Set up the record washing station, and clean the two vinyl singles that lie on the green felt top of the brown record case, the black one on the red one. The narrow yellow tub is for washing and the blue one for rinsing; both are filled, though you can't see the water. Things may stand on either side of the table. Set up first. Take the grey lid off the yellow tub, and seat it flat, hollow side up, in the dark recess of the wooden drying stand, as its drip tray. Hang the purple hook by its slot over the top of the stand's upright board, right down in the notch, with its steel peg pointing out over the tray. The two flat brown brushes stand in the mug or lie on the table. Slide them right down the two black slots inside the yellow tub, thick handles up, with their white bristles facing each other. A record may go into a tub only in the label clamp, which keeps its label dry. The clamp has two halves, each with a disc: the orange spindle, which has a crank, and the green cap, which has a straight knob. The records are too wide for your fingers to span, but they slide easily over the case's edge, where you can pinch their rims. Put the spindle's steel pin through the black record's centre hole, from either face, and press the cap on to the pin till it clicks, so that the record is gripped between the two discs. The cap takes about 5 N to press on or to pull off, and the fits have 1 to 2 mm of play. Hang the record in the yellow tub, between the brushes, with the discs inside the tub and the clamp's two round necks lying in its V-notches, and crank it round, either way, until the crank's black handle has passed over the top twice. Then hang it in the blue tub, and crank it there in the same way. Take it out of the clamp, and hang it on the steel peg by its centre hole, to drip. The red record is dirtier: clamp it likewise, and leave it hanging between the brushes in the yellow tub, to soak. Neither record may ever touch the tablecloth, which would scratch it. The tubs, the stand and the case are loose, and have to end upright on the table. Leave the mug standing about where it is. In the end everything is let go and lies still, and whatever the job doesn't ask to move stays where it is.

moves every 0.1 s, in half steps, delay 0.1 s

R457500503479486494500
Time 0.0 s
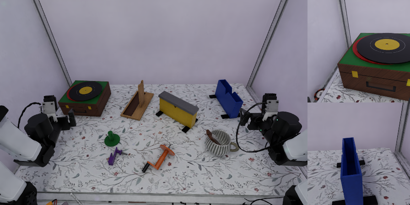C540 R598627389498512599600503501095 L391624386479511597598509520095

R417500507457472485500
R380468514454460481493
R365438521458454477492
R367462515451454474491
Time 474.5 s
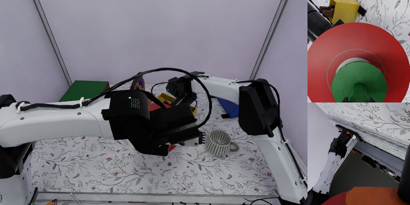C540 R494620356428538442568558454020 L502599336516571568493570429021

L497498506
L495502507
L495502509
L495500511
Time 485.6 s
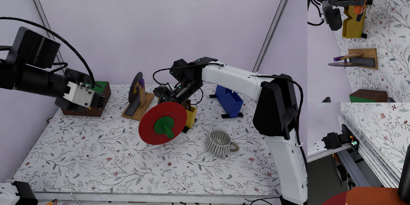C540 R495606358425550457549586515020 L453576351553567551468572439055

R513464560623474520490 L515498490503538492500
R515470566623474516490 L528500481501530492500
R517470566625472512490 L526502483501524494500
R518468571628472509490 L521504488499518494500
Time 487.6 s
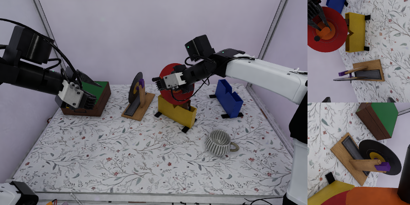C540 R507599390432563537466428560020 L454576351565564541460574446055

R526430555564504489490
R524442551557508492490
R525450547553510494490
R523462543547510497490
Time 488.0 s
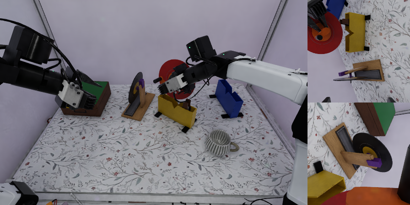C540 R508599393433561543459422546020 L454576351565564541460574446055

R520464540542512501490
R518466540538514502490
R518466538534514502490
R516452538534514504490
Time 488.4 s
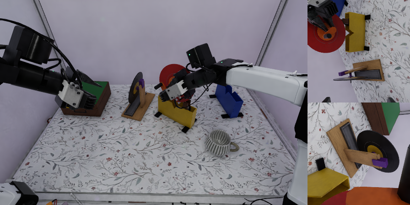C540 R509605393434561544456421543020 L454576351565564541460574446055

R516440538534514504490
R516434538534514504490
R516434538534514504490
R518436536532514504490
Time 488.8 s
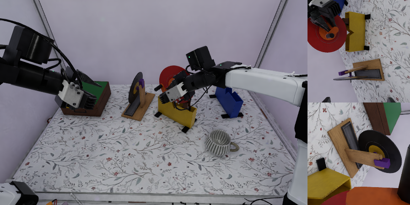C540 R509606394434560545456421542020 L454576351564564541460574446055

R518436536532514504490
R516440534528514503490
R513452530524512505490
R507472523516510502490
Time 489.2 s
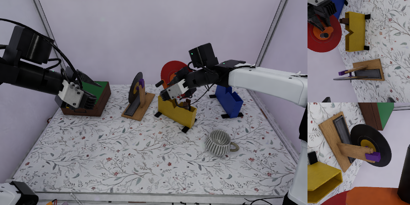C540 R510601396435556552458417536020 L454576351564564541460574446055

R502492516508506501490
R501506508
R498510502
R498512500
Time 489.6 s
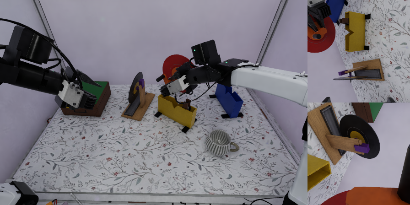C540 R511597398436551557460414532020 L454576351564564541460574446055

R498514500
R498512500
R498512500
R498512500
R498512500
R496512498
R496512498
R496510498
R494518497
R491524495
R493530495
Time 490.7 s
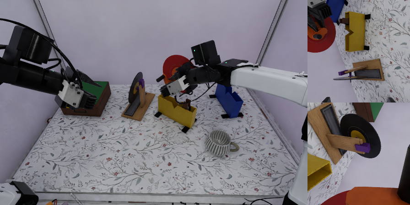C540 R511598399436552557460415533020 L454576351564564541460574446055

R490526497502500500490
R494512501
R492506503506502503490
R493500505507502505490
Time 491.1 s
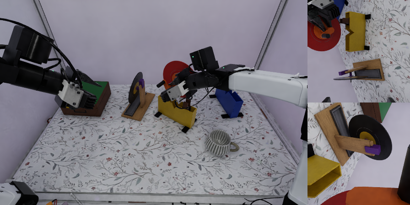C540 R512604398437554556458416534020 L454576351565564541461574446055

R493502505507502505490
R493506505506502503490
R493504505506502503490
R493500505506504503490
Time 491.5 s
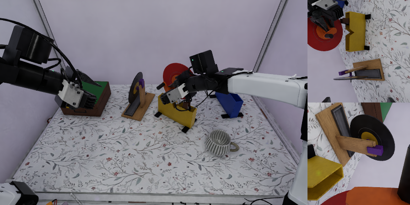C540 R511606398437553557459415534020 L454576351565564541461574446055

R494500503506502503490
R496498504
R496492504
R496490504
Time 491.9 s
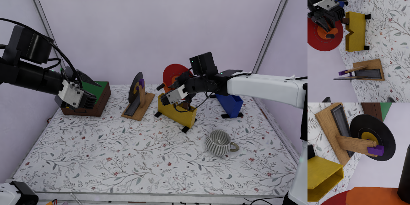C540 R511607398437552557459415533020 L454576351564564541461574446055

R496492504
R496492504
R496494502
R496496502
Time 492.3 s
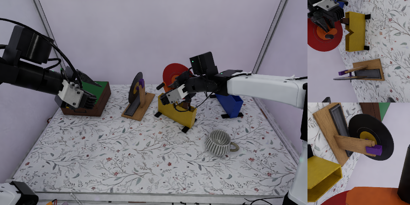C540 R511606399437551558460414532020 L454576351564564541460574446055

R496496500
R496498498
R496500498
R496500496
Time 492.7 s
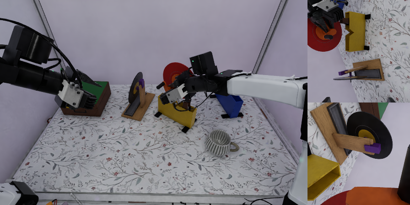C540 R511606399437551559460414532020 L454576351564564541460574446055

R496500498
hold
hold
hold
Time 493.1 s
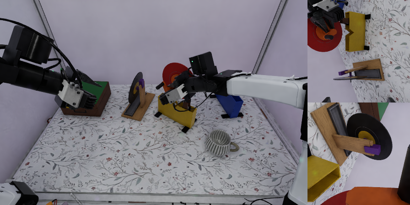C540 R511606399437551559460414531020 L454576351564564541460574446055

hold
R500504500
R498508500502500502490
R498518500
R498528500
R500538502
R501542506
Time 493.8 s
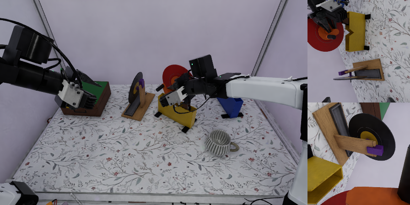C540 R511609399437550559460414531020 L454576351564564541460574446055

R501548506
R501548506
R501546506
R501544506
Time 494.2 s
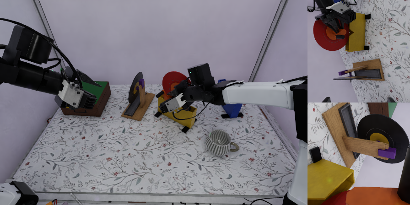C540 R511617398437552558460414532020 L454576351564564541460574446055

R501542508
R501542508
R501542508
R503542506
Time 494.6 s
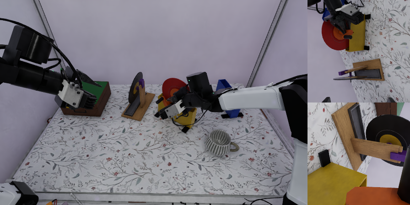C540 R511626398437552558460414532020 L454576351564564541460574446055

R503528506
R506524505
R505518507502502502490
R506518505
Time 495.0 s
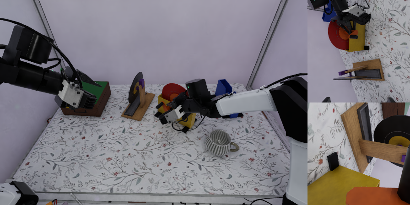C540 R511632398437551558460414532020 L454576351564564541460574446055

R506516505
R506518505
R506518505
R506518505
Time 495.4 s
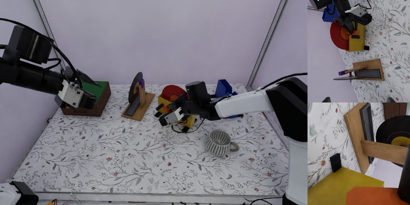C540 R510634398437551559460414532020 L454576351564564541460574446055

R508520503
R508520503
R508516503
R506510505
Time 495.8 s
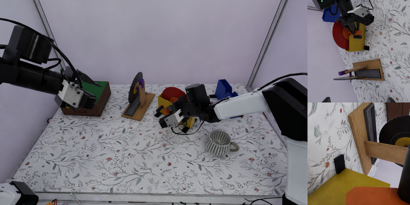C540 R510637398437551559460414532020 L454576351564564541460574446055

R506504505
R506502505
R506504505
R506504505
R506502505
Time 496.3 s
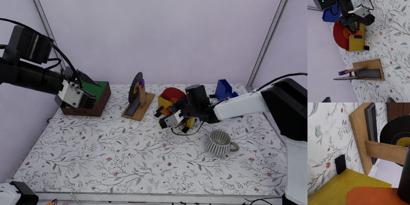C540 R510637398437551559460414531020 L454576351564564541460574446055

R506504503
R506504503
R506504503
R504502500
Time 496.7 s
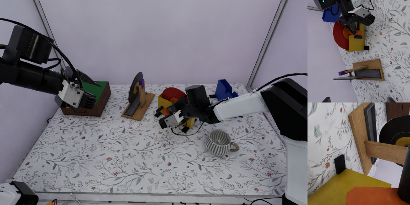C540 R510637398437550559461414531020 L454576351564564541460574446055

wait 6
R500502498498498498531
R500502498498498498531
R500502498498498498528
hold
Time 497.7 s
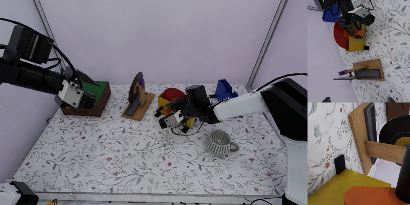C540 R510637398437550559461413531048 L454576351564564541460574446055

hold
hold
hold
hold
hold
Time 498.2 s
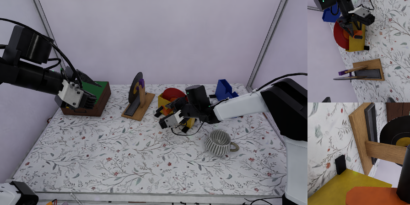C540 R510638398437551559460414531049 L454576351564564541460574446055

R516486486
R529472471
R546462453498500502500
R555452438496500502500
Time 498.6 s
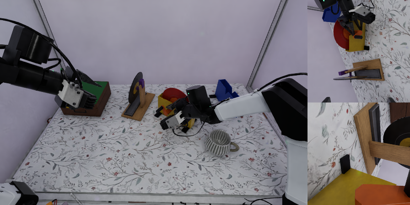C540 R514638395438553557458415533049 L454576351564564541460574446055

R555434438489502509500
R555430440482504514500
R557426444471508523500
R557426444461510528500
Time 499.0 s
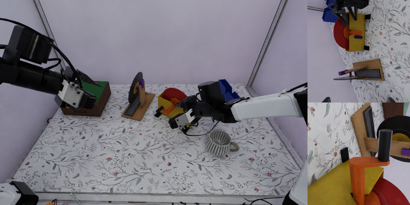C540 R521628389436552557462414535049 L454576351564564541461574446055

R558438450452512533500
R558452454446512536500
R564462467437512543500
R569466476432514549500
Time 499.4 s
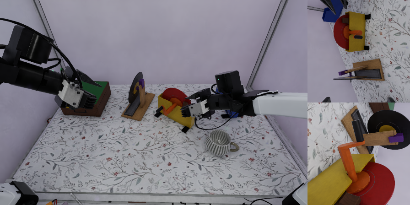C540 R530617385432551552477417552049 L454576351564564541461574446055

R576466489430516552500
R579464495429518556500
R571466496431516557500
R565472495433514555500
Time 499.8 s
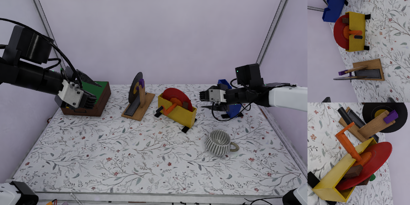C540 R545613387427550546502434575049 L454576351564564541461574446055

R551482494440510550500
R543494495443508544500
R535502496450506537500
R530502497456506531500
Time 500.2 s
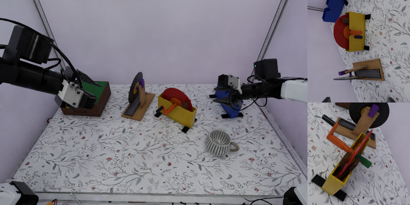C540 R556609389421544542522456587049 L454576351564564541461574446055

R515500494469502523500
R501500490478500518500
R491502487485496512500
R489502489489496509500
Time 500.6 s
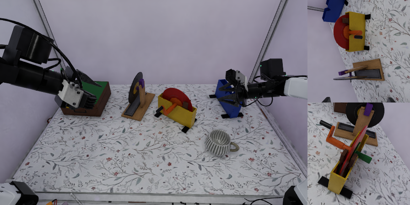C540 R560609390418542540528468591049 L454576351564564541461574446055

R491504491489498507500
R493504493489498505500
R495504493491498505500
R494504495494498503500
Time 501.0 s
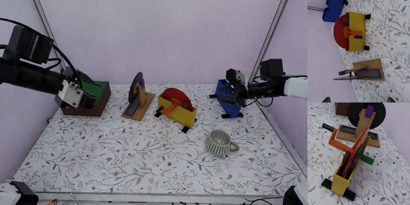C540 R560609389417541538528471592049 L454576351564564541461574446055

R496502498
hold
hold
hold
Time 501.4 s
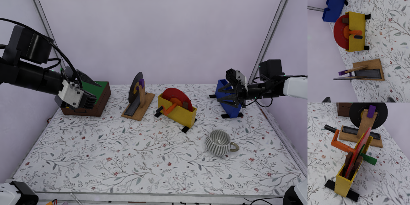C540 R559610389416541537528474592049 L454576351564564541461574446055

hold
hold
hold
hold
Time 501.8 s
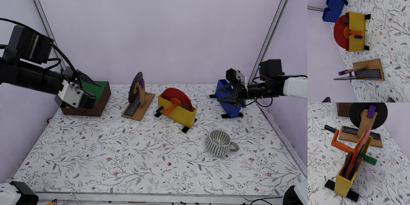C540 R559609389416541537528474592049 L454576351564564541461574446055

hold
hold
hold
hold
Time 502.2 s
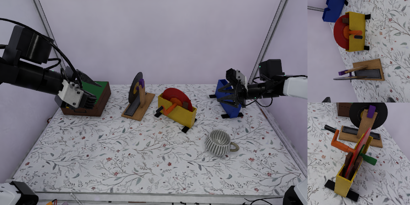C540 R559609389416541537528474592049 L454576351564564541461574446055

hold
hold
hold
hold
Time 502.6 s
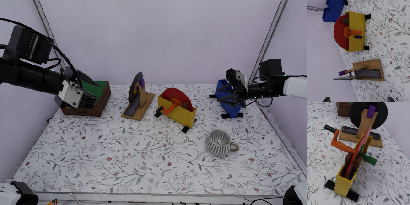C540 R559609389416541537528474592049 L454576351564564541461574446055

done
